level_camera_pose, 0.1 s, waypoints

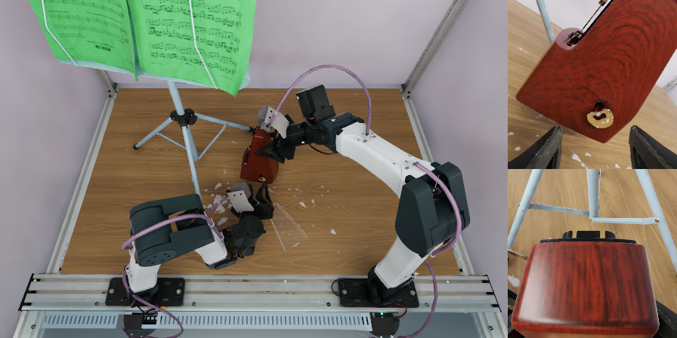R 22 655 461, -80 58 17, 22 1 98, 60. L 10 760 379, 20 11 97, 82 -56 -10, 46. Camera 847, 0 86 50, 100 0 0
R505664365420558517522501598060 L503690345520511597582444490046

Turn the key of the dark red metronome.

R505664365420558517522502597049 L504690348522511597572431492045
